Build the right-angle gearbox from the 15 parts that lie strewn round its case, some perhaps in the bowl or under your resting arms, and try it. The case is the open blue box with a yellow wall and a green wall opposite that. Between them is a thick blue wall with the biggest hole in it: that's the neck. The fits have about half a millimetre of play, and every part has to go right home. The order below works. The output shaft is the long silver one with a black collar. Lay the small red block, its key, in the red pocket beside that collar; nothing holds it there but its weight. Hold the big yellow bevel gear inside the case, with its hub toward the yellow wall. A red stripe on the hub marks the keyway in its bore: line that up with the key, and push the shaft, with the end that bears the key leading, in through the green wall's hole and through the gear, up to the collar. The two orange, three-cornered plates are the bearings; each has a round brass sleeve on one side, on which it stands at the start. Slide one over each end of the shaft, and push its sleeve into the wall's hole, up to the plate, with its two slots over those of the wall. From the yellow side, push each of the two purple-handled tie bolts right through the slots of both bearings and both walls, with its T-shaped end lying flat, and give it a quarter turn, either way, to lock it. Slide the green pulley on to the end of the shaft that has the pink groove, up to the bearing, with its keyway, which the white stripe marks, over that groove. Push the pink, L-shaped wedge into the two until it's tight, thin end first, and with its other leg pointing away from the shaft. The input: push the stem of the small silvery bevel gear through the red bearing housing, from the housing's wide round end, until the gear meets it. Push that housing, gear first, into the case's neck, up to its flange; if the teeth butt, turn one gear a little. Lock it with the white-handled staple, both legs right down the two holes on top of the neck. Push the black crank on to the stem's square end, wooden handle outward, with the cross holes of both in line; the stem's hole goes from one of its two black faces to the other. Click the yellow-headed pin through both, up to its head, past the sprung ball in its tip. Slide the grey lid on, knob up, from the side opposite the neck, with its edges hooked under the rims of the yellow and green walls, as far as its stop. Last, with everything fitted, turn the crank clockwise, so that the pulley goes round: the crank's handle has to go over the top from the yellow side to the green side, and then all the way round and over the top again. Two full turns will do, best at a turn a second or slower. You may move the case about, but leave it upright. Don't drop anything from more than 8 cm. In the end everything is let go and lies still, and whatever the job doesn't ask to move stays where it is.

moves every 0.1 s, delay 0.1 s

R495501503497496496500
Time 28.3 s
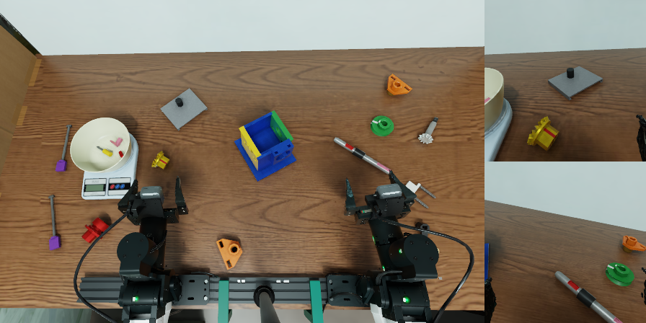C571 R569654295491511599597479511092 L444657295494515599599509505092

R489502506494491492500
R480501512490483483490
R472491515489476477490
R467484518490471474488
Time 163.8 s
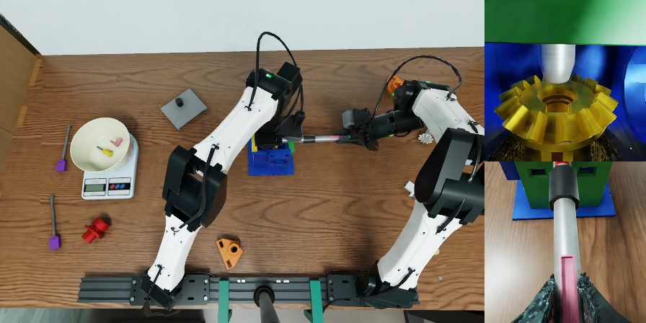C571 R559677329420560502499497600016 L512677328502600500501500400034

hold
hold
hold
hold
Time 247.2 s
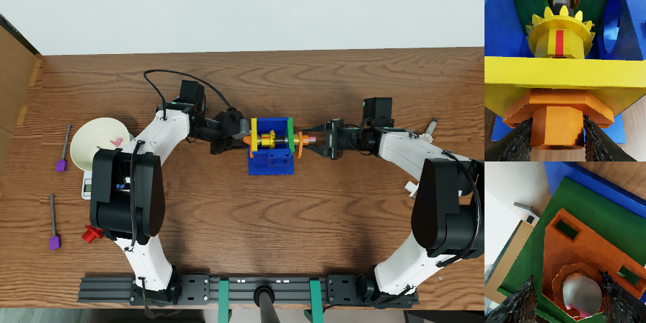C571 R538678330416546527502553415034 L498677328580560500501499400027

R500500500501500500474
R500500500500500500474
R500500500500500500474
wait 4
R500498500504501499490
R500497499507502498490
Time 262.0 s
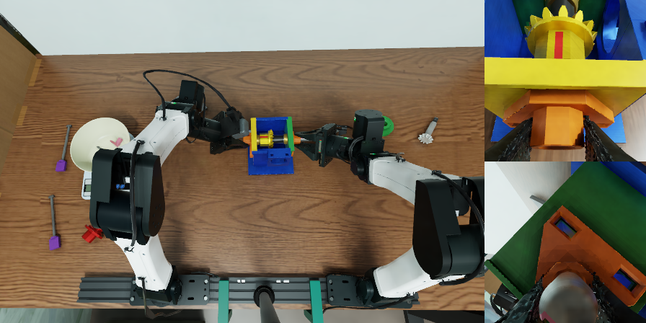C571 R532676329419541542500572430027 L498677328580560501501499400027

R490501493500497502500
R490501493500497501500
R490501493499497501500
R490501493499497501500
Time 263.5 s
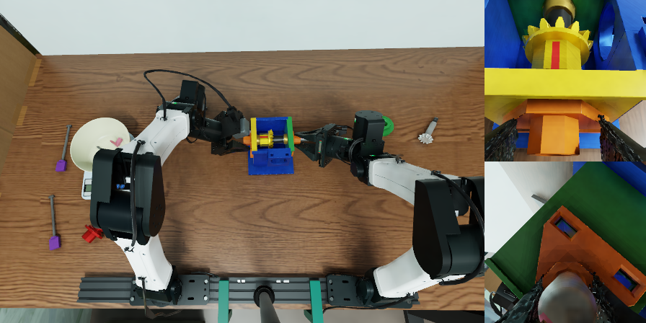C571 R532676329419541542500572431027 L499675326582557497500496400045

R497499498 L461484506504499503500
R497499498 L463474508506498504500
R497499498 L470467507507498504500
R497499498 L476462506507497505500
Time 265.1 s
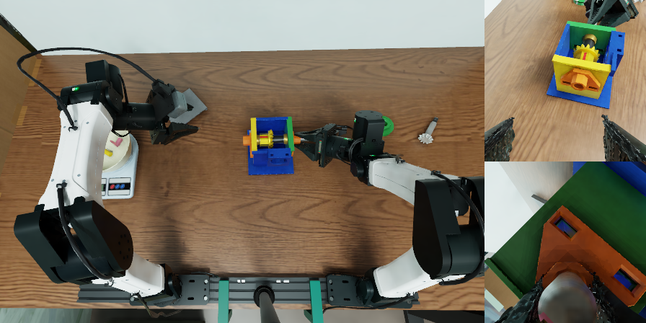C571 R532676329419541542500572431027 L464640327579554528530505405050

R497499498 L458510490494486504500
R497499498 L455513490493485503500
R497499498 L446513489493482503500
R497499499 L457513490493486503500
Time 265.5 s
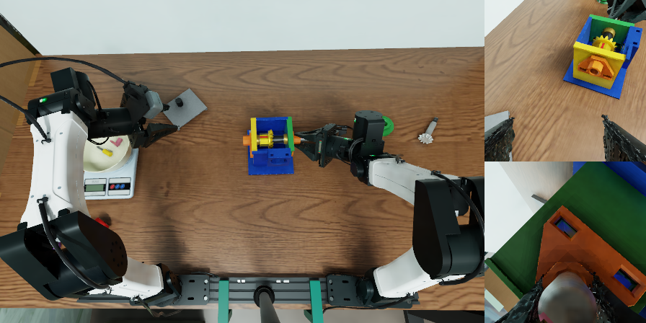C571 R532676329419541542500572431027 L452638327575554539543505410050

R497499498 L458514488493486503500
R498499498 L455515488493485503500
R497499498 L447515487493482503500
R497499498 L458516488493485502500
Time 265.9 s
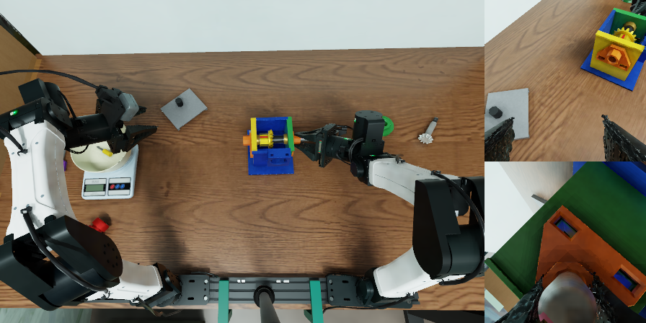C571 R532676329419541542500572431027 L440638325569553549555504417050

R498499499 L459517487493485502500
R497499498 L455518488493484502500
R497499499 L448518487493482502500
R497499498 L458518488493485502500
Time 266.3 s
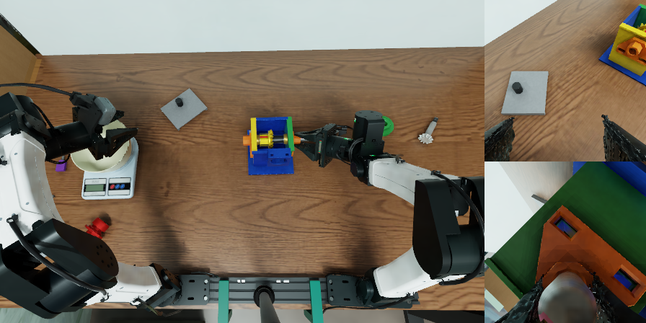C571 R532676329419541542500572431027 L428638324562553558567503426050

R498499498 L459521488493485501500
R498499499 L455523488492484501500
R497499499 L448524486492481500500
R497499498 L458524487492485500500
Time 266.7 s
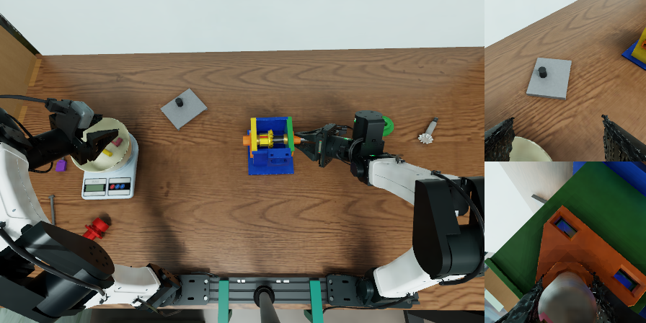C571 R532676329419541542500572431027 L418638323554552566575505434050

R497499498 L458528487491484498500
R498499499 L455531487490483498500
R498499498 L447534486490481497500
R497499498 L458535486489484497500
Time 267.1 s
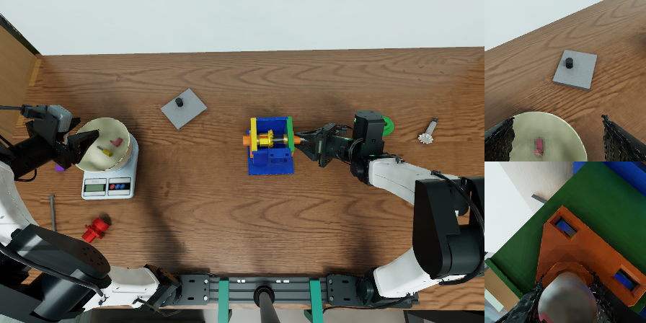C571 R532676329419541542500572431027 L404638322543551574584507446050

R497499499 L458538486489484496500
R498499498 L454538485489482497500
R497499498 L447542484489480496500
R497499498 L457541484488483495500
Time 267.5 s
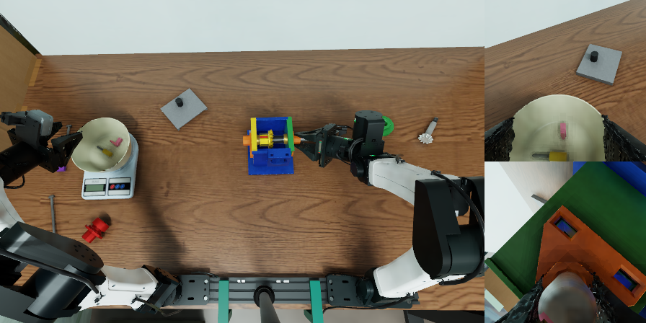C571 R532676329419541542500572431027 L394640321535550579589507456050

R498499499 L458543483488483495500
R497499498 L454545483489481496500
R497499498 L448548481489479496500
R498499499 L459546481488482494500
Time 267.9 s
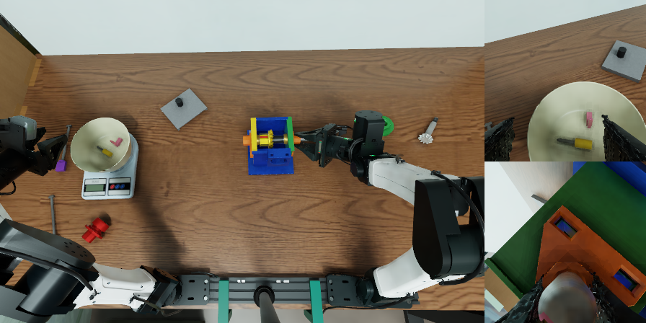C571 R532676329419541542500572431027 L383644321526549584594507467050

R498499499 L460549481487482494500
R497499499 L457551482488481495500
R497499498 L451556480489479495500
R498499499 L461553479488482493500
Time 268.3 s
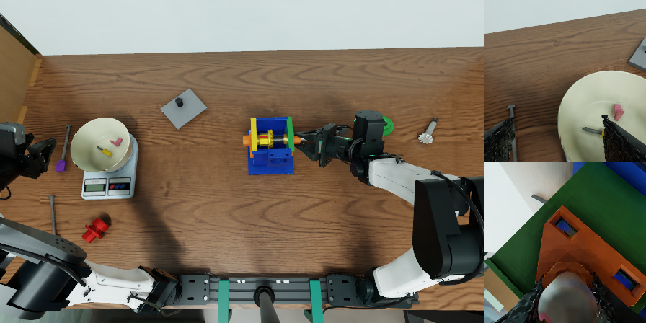C571 R532676329419541542500572431027 L371650320514548586598506480050

R498500498 L465557478488483493500
R497499499 L464559480489483495500
R497499498 L461565479489482495500
R497499498 L469560477488483493500
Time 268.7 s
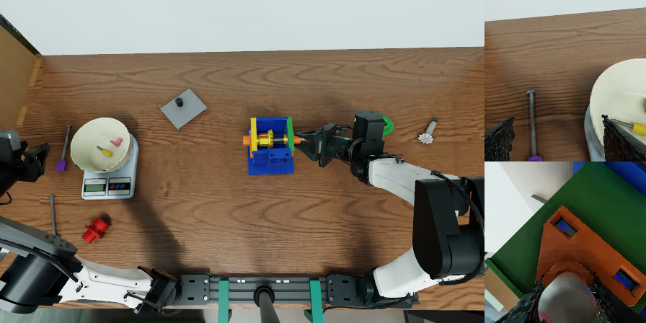C571 R532676329419541542500572431027 L362658319507548587599505489050

R498499499 L475561477488485493500
R498499498 L479560479490487495500
R497499498 L480562479490488495500
R497499498 L483561478489488494500
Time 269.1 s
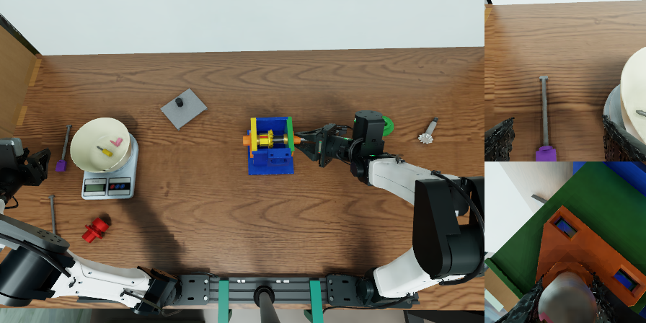C571 R532676329419541542500572431027 L358666319504548587600503494050

R497499498 L484554478489489495500
R497499498 L486546479490489496500
R498499498 L487544479490490497500
R497499498 L488543478490490496500
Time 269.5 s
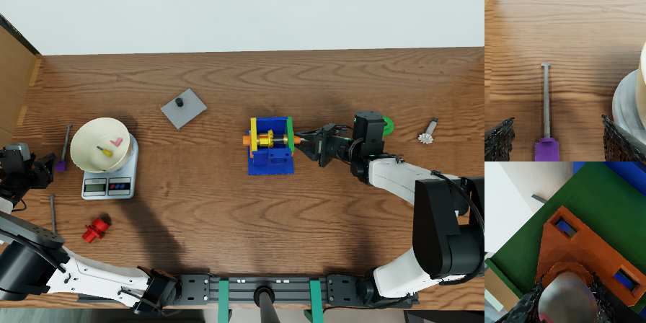C571 R532676329419541542500572431027 L357673319502549587600501497050

R498499499 L488544478490490496500
R498499499 L488544478490491496500
R497499499 L489544478490491497500
R497499499 L489542479490491497500
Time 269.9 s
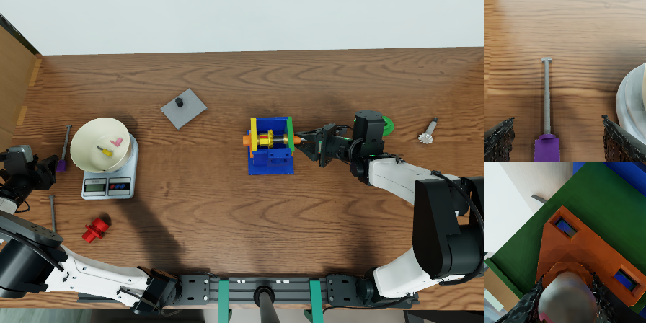C571 R532676329419541542500572431027 L356676319502549587600501497050

R497499498 L490539479490491497500
R498499498 L490538479490491497500
R498499498 L490537479490491497500
R498499499 L490536479490491497500
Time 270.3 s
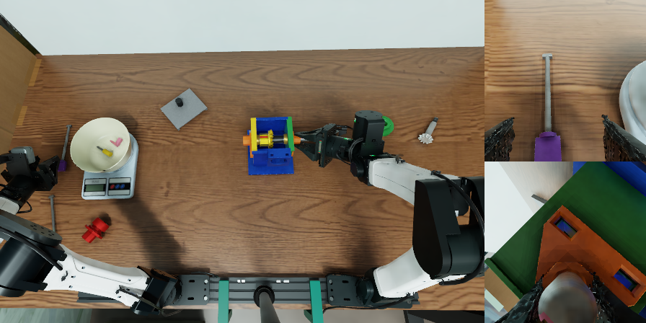C571 R532676329419541542500572431027 L356678319502549587600501497050

R498499499 L490535478490491497500
R497499499 L490535479490491497500
R497499498 L490534479490491497500
R497499498 L490534479490491497500
R498499498 L490534479490491497500
R498499498 L490534479490491497500
R497499498 L490534479490491497500
R497499499 L492529482491492498500
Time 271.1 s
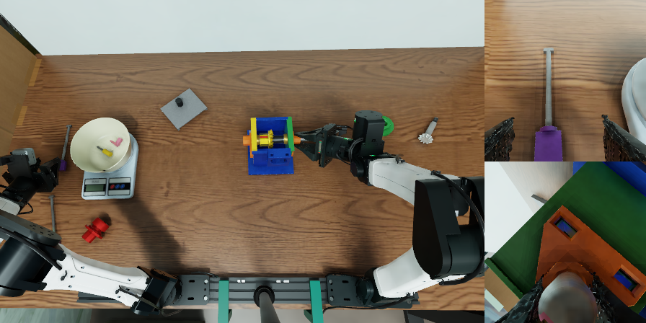C571 R532676329419541542500572431027 L356680317501551586600499499050

R498499498 L493519488493494499500
R498499499 L495508494496497501500
R497499498 L496504496498498501500
R497499498 L496504497
